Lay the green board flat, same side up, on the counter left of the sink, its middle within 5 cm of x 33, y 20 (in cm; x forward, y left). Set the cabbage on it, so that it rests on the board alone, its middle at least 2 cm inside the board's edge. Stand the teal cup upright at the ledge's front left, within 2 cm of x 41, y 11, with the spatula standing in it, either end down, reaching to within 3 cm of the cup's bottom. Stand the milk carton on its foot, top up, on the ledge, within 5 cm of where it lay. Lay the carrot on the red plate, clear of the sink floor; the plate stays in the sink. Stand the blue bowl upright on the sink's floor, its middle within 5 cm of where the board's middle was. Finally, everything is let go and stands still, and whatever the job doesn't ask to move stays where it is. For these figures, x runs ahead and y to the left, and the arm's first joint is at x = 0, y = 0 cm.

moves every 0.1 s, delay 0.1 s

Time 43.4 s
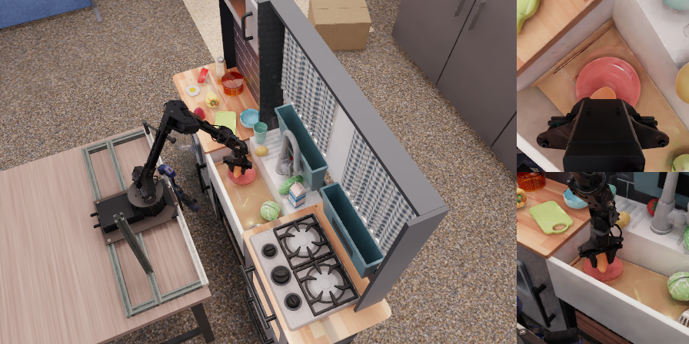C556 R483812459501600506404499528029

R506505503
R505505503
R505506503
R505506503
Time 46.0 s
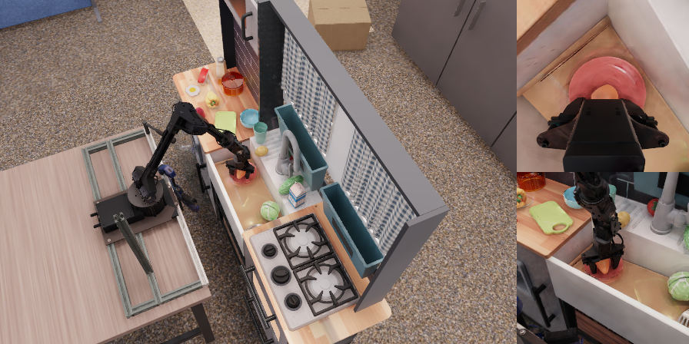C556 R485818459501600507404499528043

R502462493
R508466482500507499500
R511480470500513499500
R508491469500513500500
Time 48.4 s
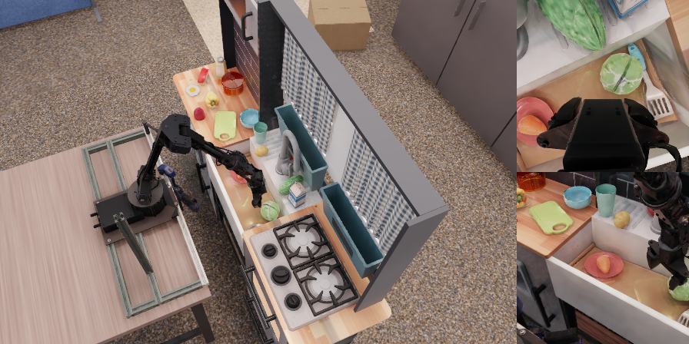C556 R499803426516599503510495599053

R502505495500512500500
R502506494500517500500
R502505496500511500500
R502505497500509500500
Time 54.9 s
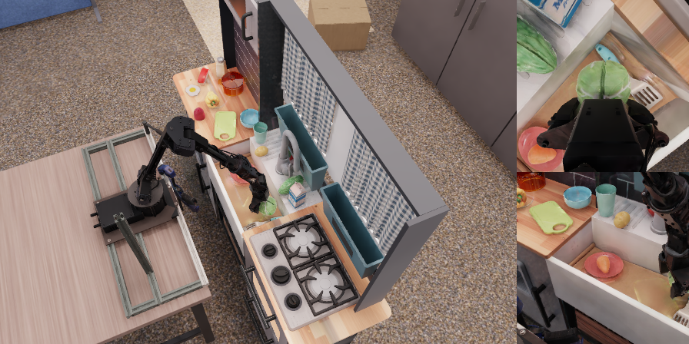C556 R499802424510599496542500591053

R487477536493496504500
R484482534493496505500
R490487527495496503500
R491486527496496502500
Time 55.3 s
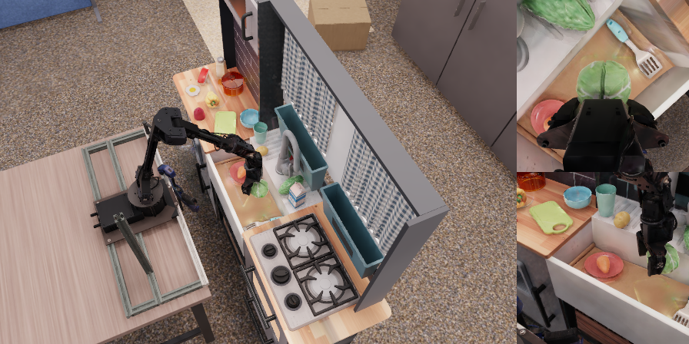C556 R493795435502599488539511591053

R486485529494498505500
R484483533493497505500
R490488527496496502500
R490493528496496503500
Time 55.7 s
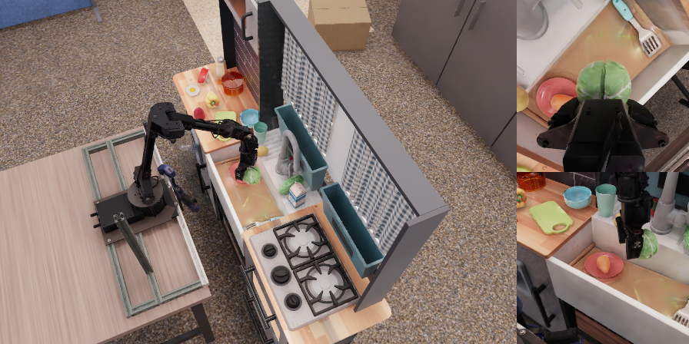C556 R488790444494598480538520590053

R486493531494499505500
R484495537494498505500
R488498529496496503500
R488500529495497504500
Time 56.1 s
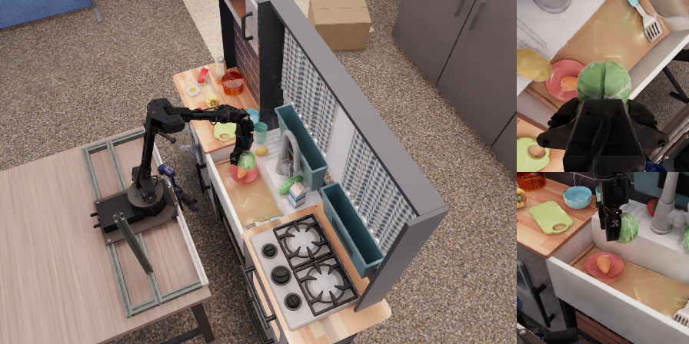C556 R483785454490596473536528589053

R487498533494499506500
R486499539495498506500
R489501529496498504500
R488503529496497503500
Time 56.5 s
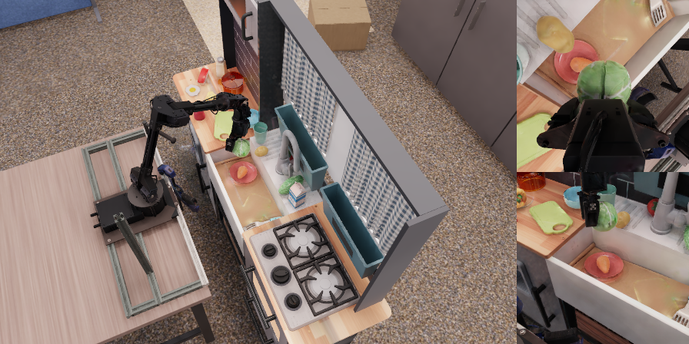C556 R479783466483593467532537587053

R486502533495498504500
R484502539496498504500
R487504529497498503500
R487506528497498502500
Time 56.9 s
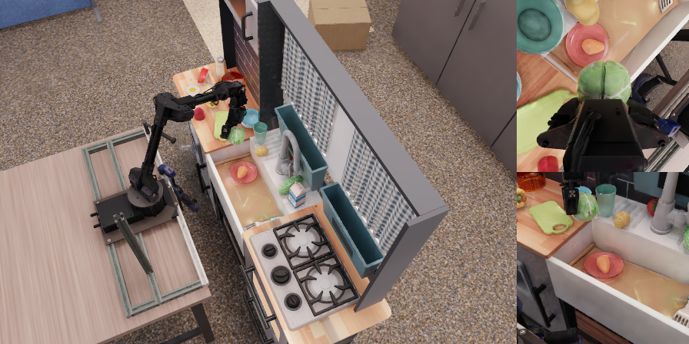C556 R474782478478590462530543585053

R486506533497499502500
R484507538498498502500
R486507527498498501500
R487508524
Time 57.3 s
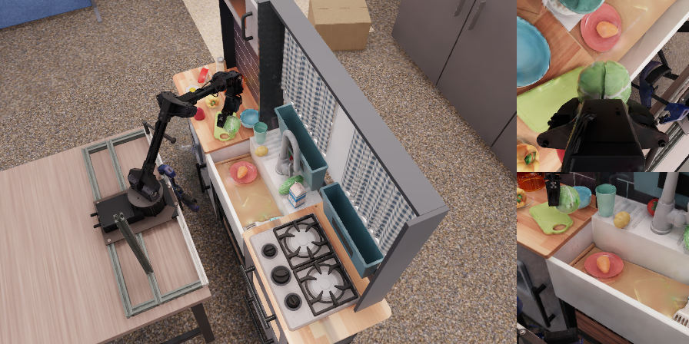C556 R470783489476589460529546584053

R488508525
R489509524499499501500
R489509520
R490509516
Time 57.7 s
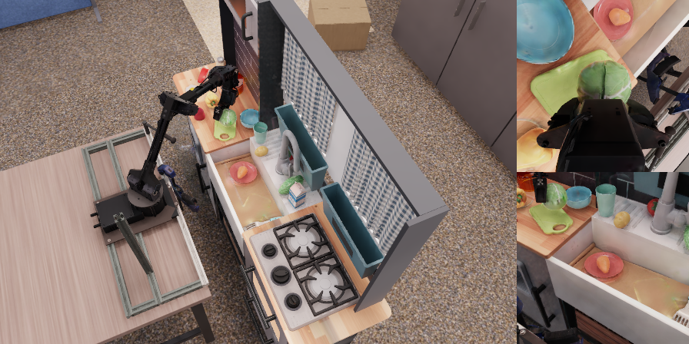C556 R467784497475588460529546584053

R493507510
R495508506
R496510504
R497512505
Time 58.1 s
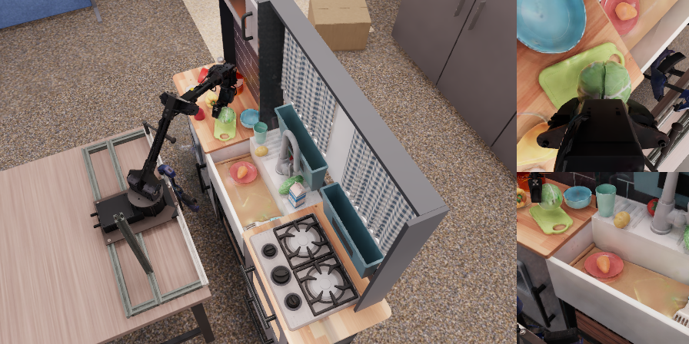C556 R467786499475588459529547584053

R497512505
R497512505
R497511505
R497509506
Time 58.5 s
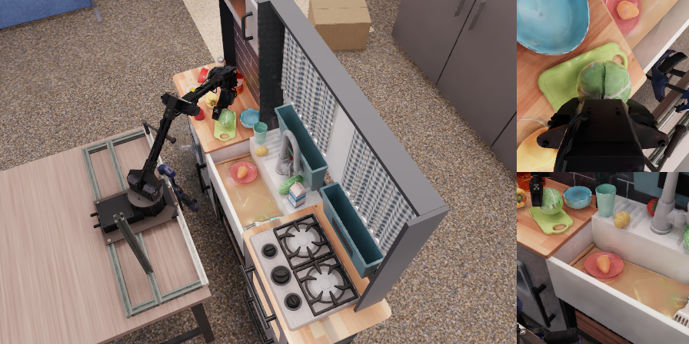C556 R466788499474587458528548583053

R497507505
R497505504
R497505505
R497505505
R497505504
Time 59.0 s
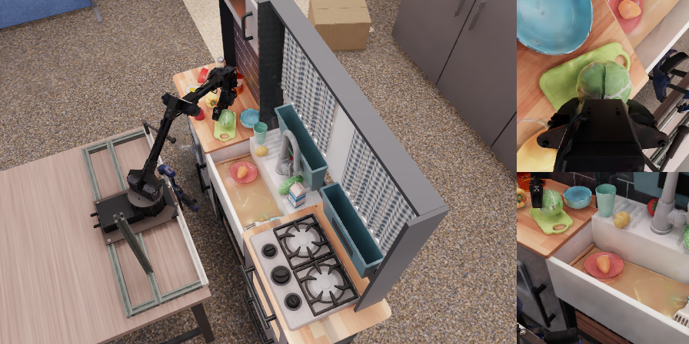C556 R466789500474587458528548583053

R498504503
R499501502
hold
hold
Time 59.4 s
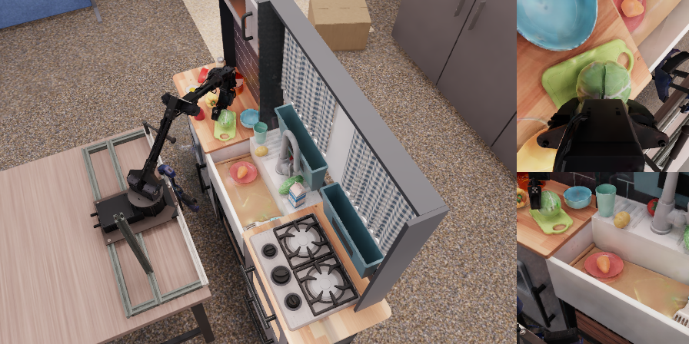C556 R466790500475587458528548583053

hold
R500501500499500500514
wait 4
R496499499
R493498500
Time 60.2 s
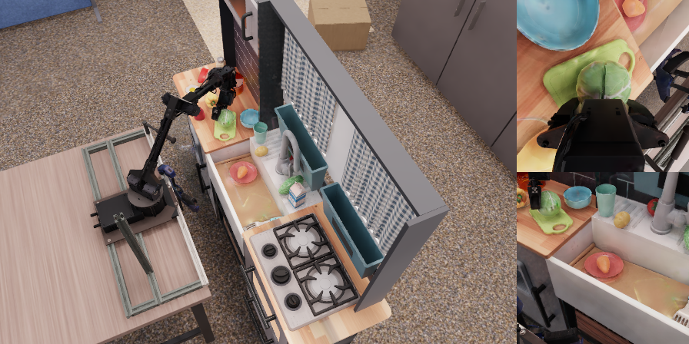C556 R466790501475587459529548583053

R489493502
R487489502
R491477502501499500495
R495466502501499500495
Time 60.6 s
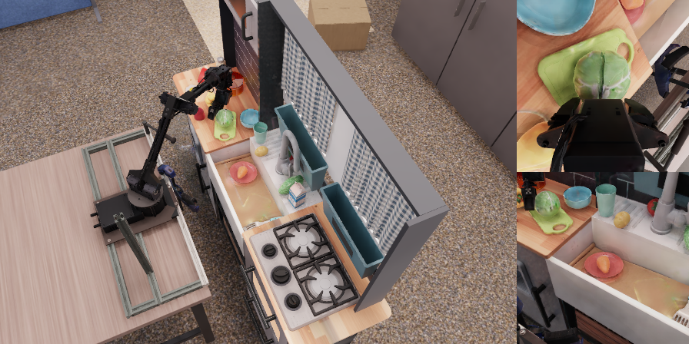C556 R462788502475587458528548583052

R498475501501500500494
R500489501501500500494
R500495500500500500494
R499496500500500500495
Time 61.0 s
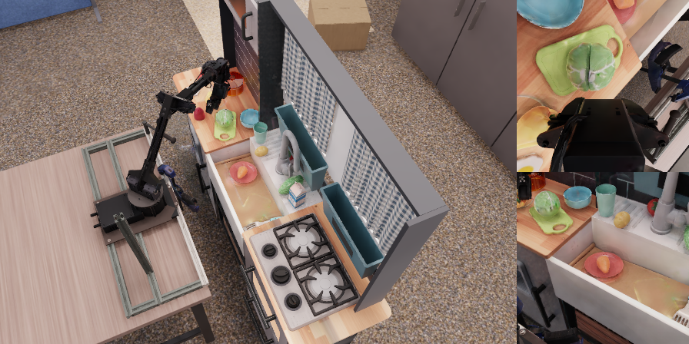C556 R461783502475587457528549583043

R499497499
R500496499
R499497500
R500497500
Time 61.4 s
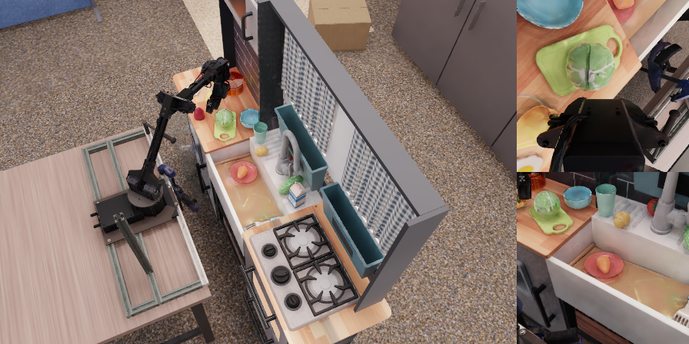C556 R461782502475587457528549583041

R500498500
hold
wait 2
R515499500503503498500
R530499500505506495500
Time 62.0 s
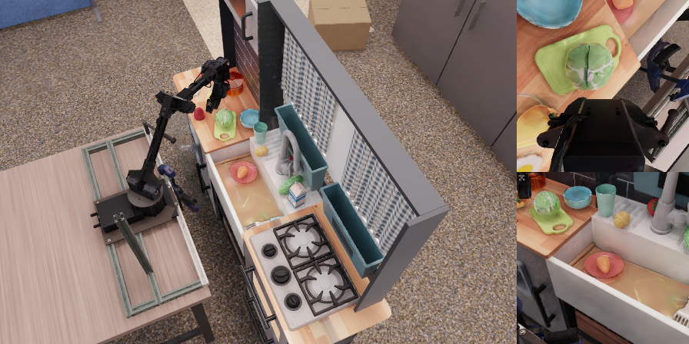C556 R461782502475587458528548583041

R523501499504504496500
R529498498505507496500
R536497499507509494500
R531499499505508494500
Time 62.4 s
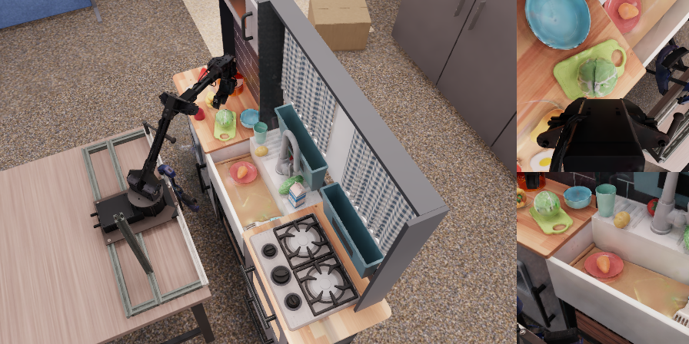C556 R470777504478593469537537585041

R531502491505510493500
R533503488508512491500
R531507484509512491495
R527508483508511491495
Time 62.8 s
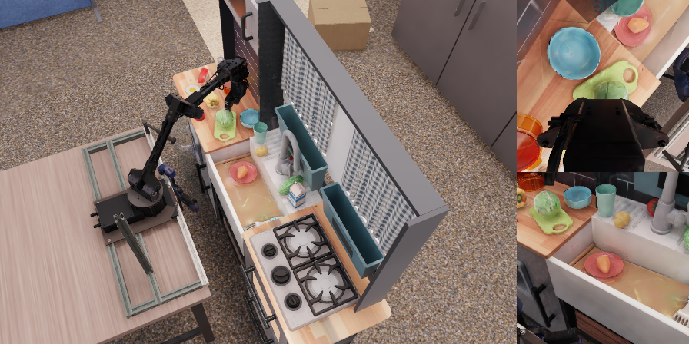C556 R481779502485597482551523582039

R519508485505509494494
R513510489505507494494
R510511491506507494494
R508509491505507495494
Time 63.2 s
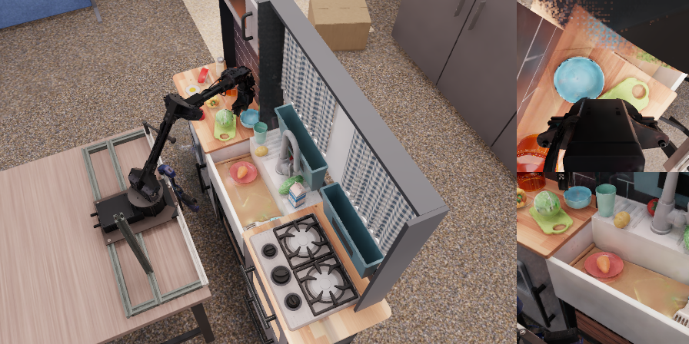C556 R485783498491599491561512578030

R508507492504506495500
R507504494502503497500
R505505495502503498500
R505508496503505497500
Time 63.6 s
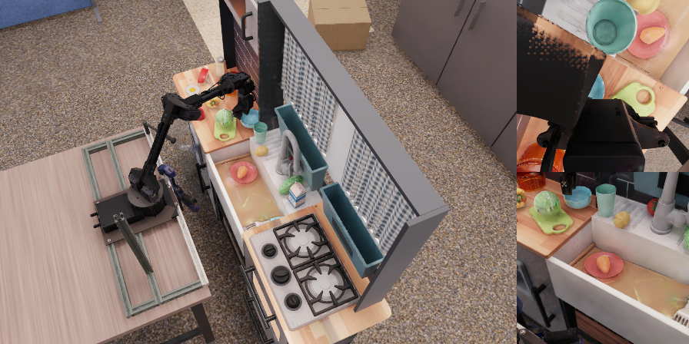C556 R486785497495600496565506576027

R505509495503506496500
R505508494503505496500
R504505495502503497500
R504502496
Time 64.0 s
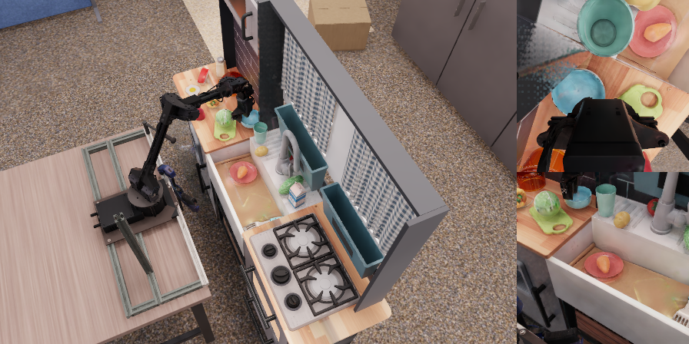C556 R486788496499600499570501572027

R505501497
R505501497
R505502496
R505501497
R503501497
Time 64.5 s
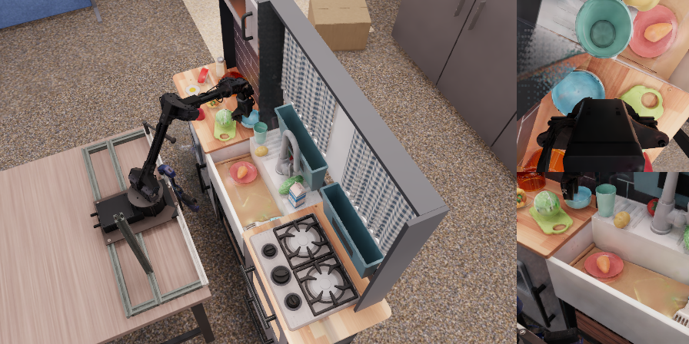C556 R487788496499600500570501571027

R502501498
hold
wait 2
R500507499
R499512499
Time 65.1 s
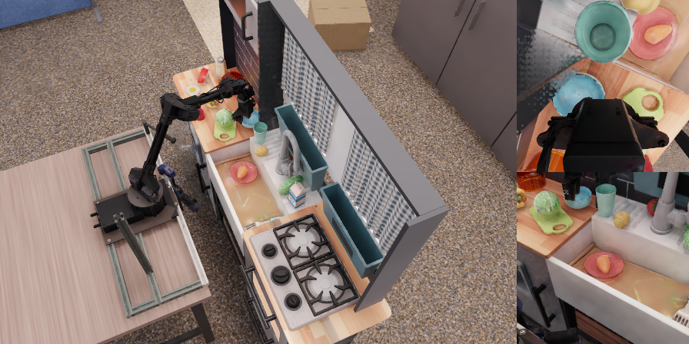C556 R488788496500600501570499571027

R498513498
R499512498
R499510498
R498510499
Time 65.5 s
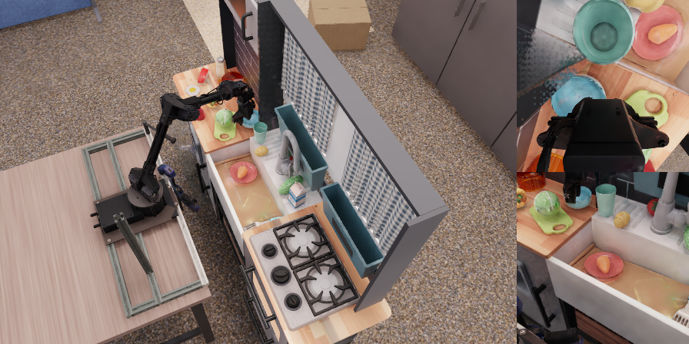C556 R488790496502600502571497571027

R499512499
R499513498
R498513498
R498509498499499501494
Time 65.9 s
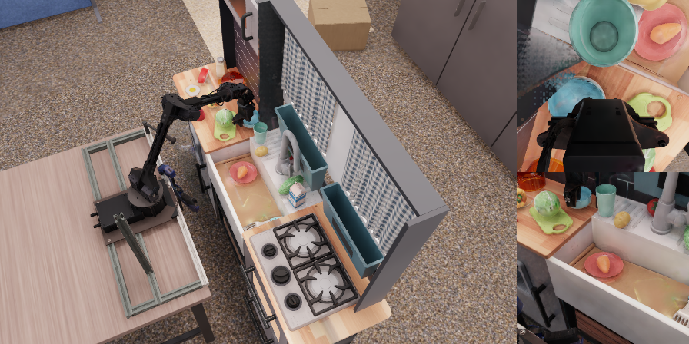C556 R488793496502600502571497571027

R499506499499499501494
R499505499499499501488
R499505499499499501488
R499505499499499501491
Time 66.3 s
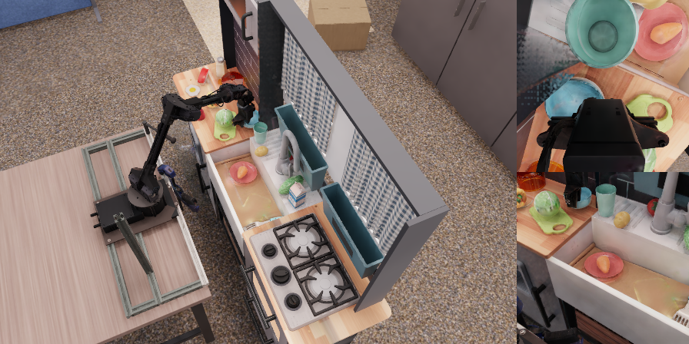C556 R487794495502600502571498571012

R499505499499500501493
R499503499499500501495
hold
hold
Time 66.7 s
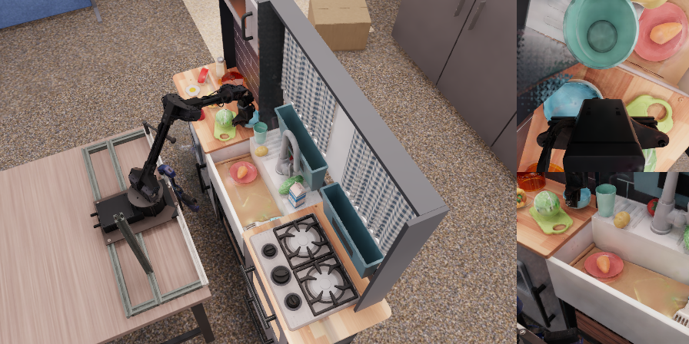C556 R487794495501600501571498571005

hold
R500501500500500500504
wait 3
R500476500500499500500
R500452500500498500500
R493455489500491500500
R489459482503484498500
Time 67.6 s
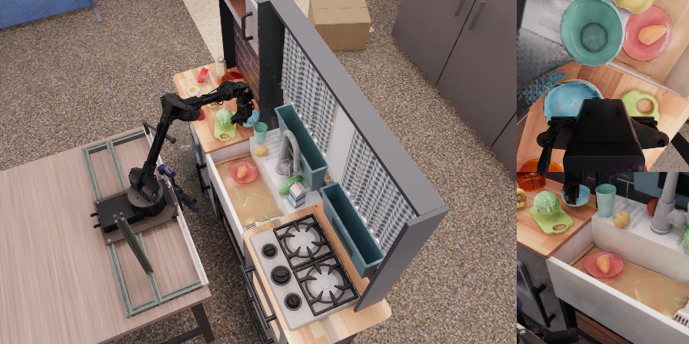C556 R486785494499600499566501575005

R484466475502483499500
R482470474502483499500
R484472473502483498500
R486475473502483498500
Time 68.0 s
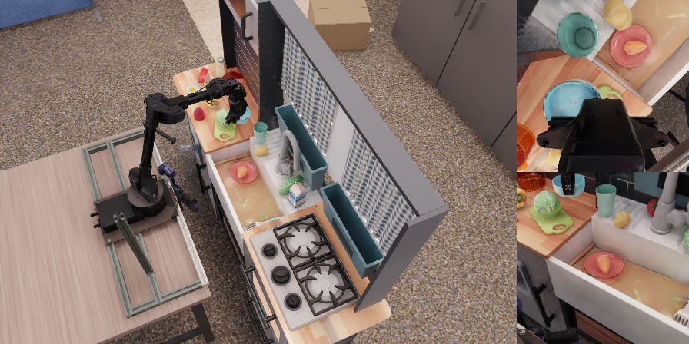C556 R479776483498600499544502590005

R493484471502484499500
R499492468502484499500
R506501467502485498500
R510507468502487498500
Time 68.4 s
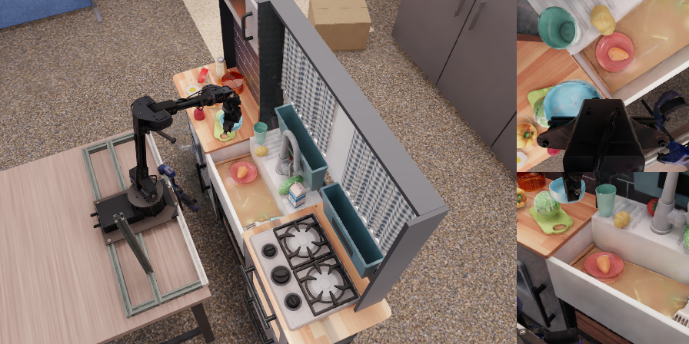C556 R477774472498600499522502598005

R509506476502491499500
R509509478501492499500
R511514476502490498500
R511518473501490498500
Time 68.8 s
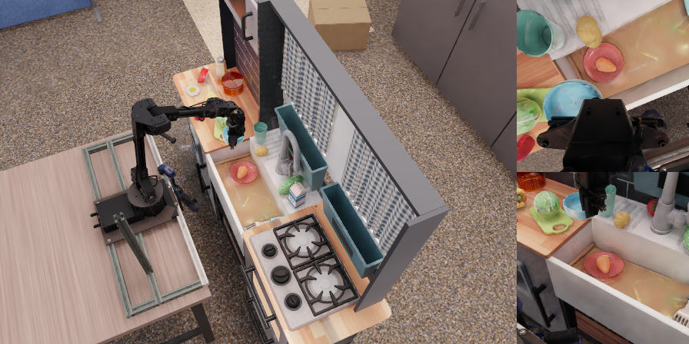C556 R481779462499600500505500600005

R507511482501496499500
R507511482501495500500
R510516477501490499500
R511518472500491500500
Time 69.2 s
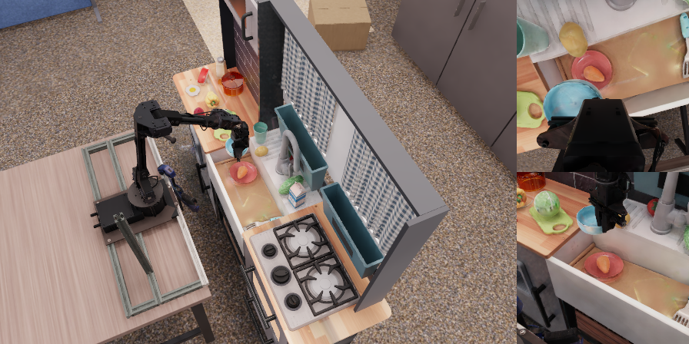C556 R484785453501600501492499600005

R510520472500492500500
R509522473500493500500
R507522474500493500500
R506523474500494500500
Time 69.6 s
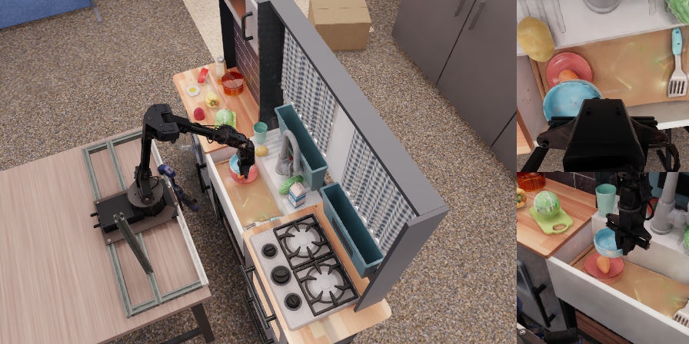C556 R489795442501600501476500597005

R506525474500495500500
R505525476501495500500
R505522480501496500500
R506518485500498500500
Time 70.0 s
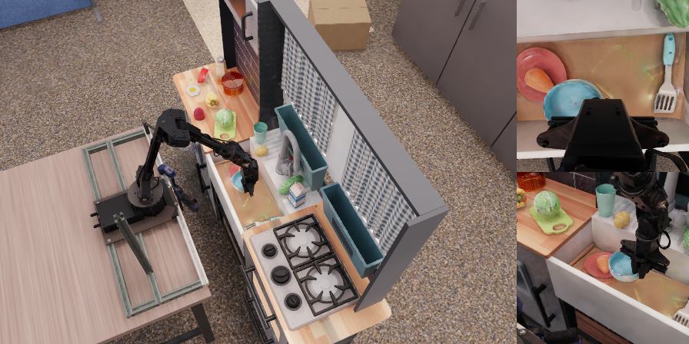C556 R491804432501600500467500595005

R505515489500498500500
R505512491
R507508493500498499500
R506503497
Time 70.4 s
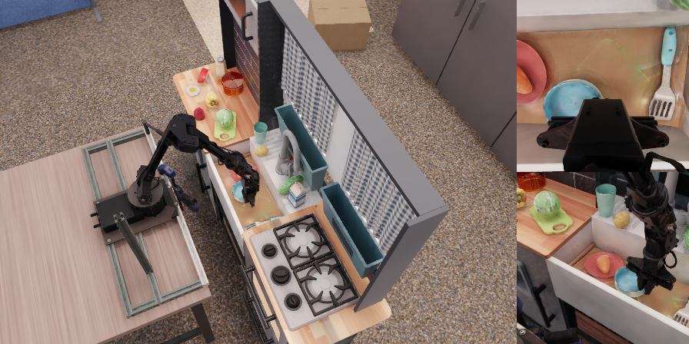C556 R491811428498600500465499594005

R505503499
R505504500
R504506501
R504506501
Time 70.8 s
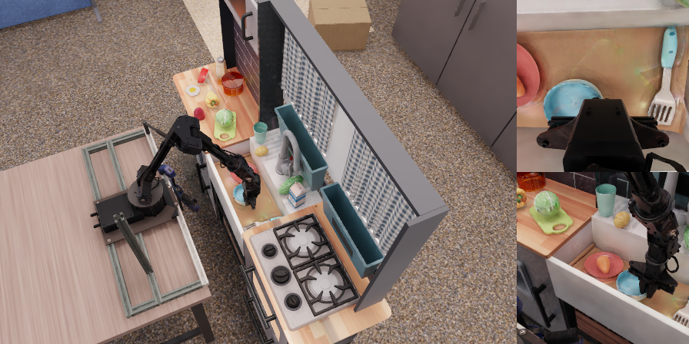C556 R491813428498600500465499594005

R504505500
R504503501
R504500501501499498518
R504498501501499498518
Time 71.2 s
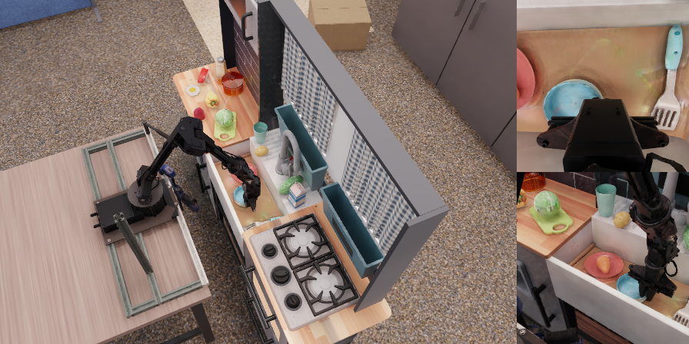C556 R491815428498600500464499593011

R504498501500500498512
R504498501
R504498501
R503499501
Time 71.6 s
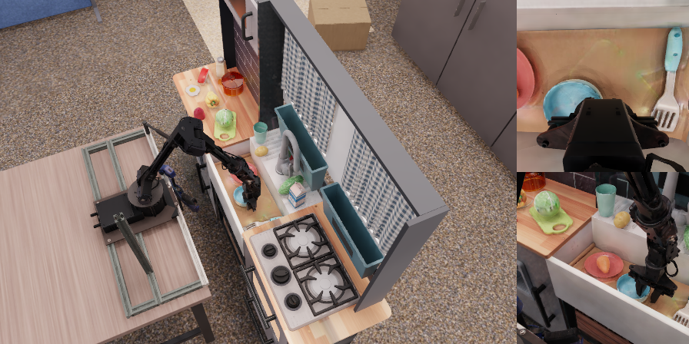C556 R492815428498600500464500593022

R502499500
R502499501
hold
hold
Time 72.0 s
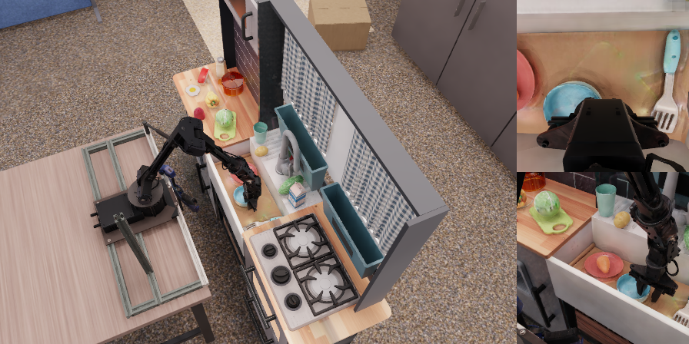C556 R492815428499600500464500593022

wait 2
R502481498
R504463497499500499500
R512475487493500496500
R519494479489500493500
R514504480490500495500
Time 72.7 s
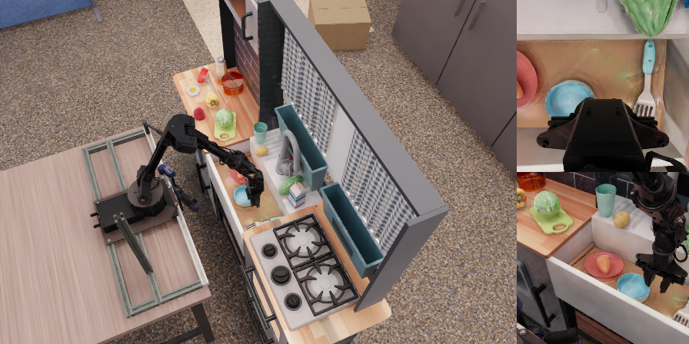C556 R496807425504600494464507593022

R512507485490500496500
R512507489489500496500
R510506492490500496500
R505505497494499498500
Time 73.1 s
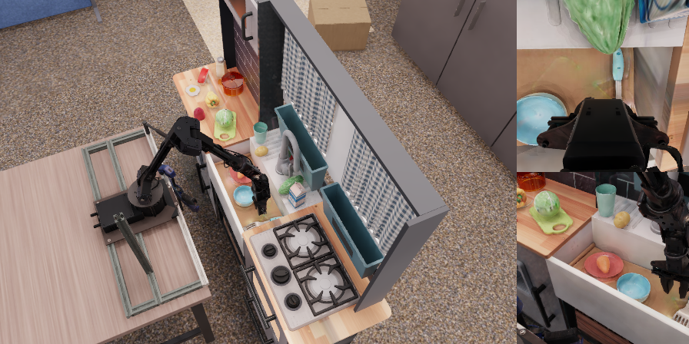C556 R502808417511596476467526591022

R502504497493499497500
R501504496491499496500
R500505497490498497500
R499505499494498498500
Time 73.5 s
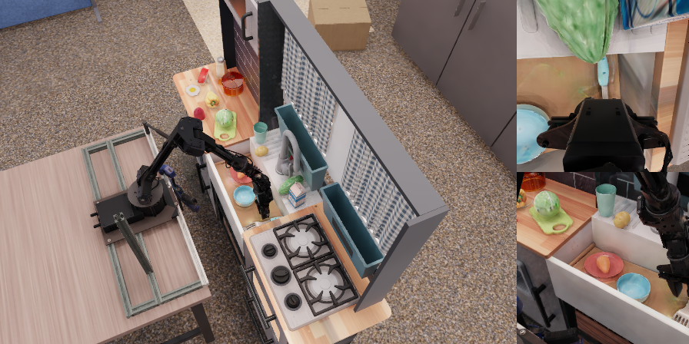C556 R504809414518592465469539587022

R497504498493498499505
R498502496491499497505
R497503497492499498500
R496503500496499501500
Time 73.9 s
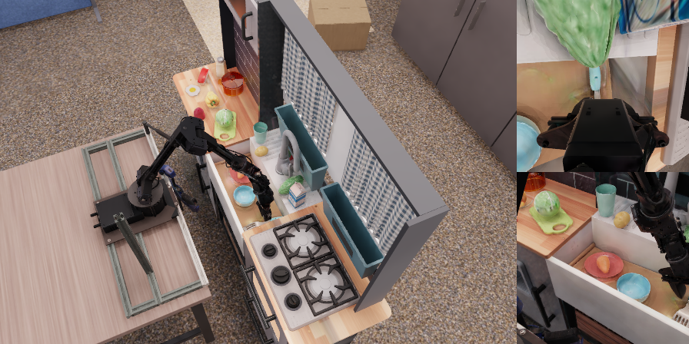C556 R506809413524587458471548583027

R495502500498500502500
R496502500
R495502500498499502500
R495502500
R496501500
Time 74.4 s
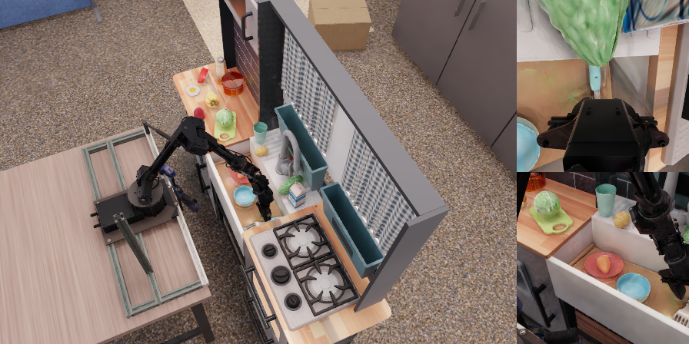C556 R505810413524587457470549582027

R498500501
hold
hold
hold
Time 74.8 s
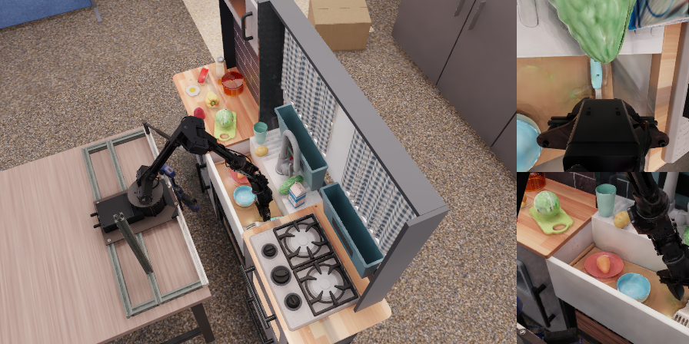C556 R505810413523587456469549581027

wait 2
R503507497
R505513495
R504511496
R504509498
R505508499
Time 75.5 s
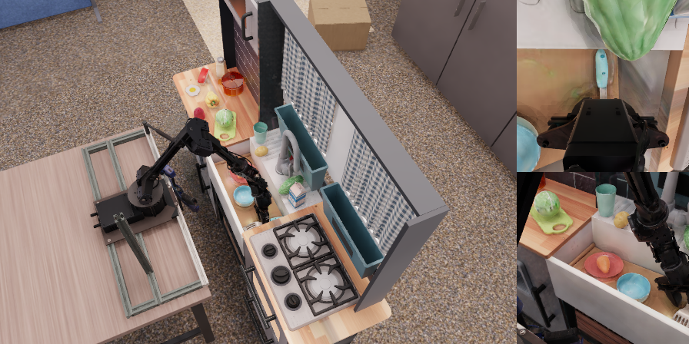C556 R504814412521586454467550580027

R504509499
R504506499
R503503502502501499495
R501504505502501499495
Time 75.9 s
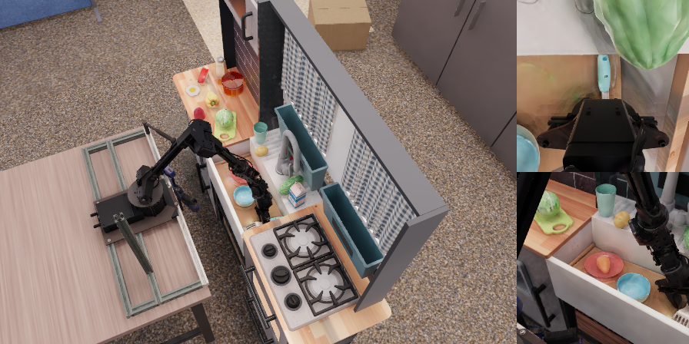C556 R504816412521586454467551580025

R501504505
R500504504501501499478
R500504503501500499478
R499504505502499500490
